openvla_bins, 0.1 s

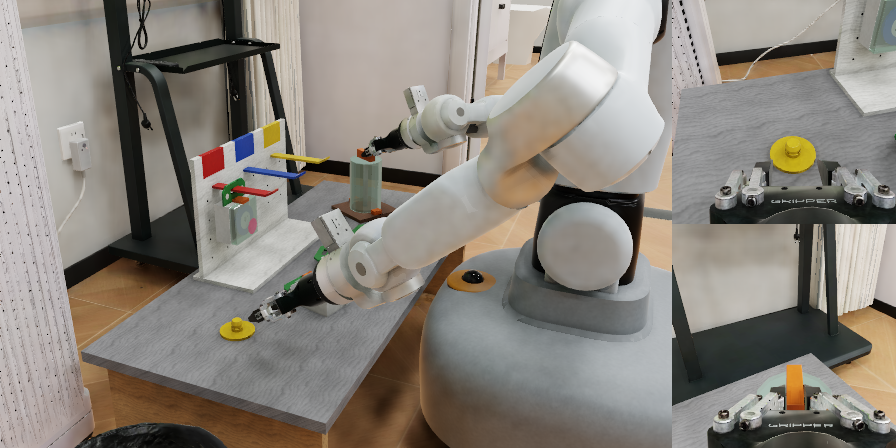R 74 -169 1606, -50 15 85, 83 -22 52, 16. L -120 142 1087, -64 34 70, 63 -30 72, 44. Camera 877, 0 -92 -38

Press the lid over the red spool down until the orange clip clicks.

128 128 128 127 128 128 5 128 129 128 127 128 128 110
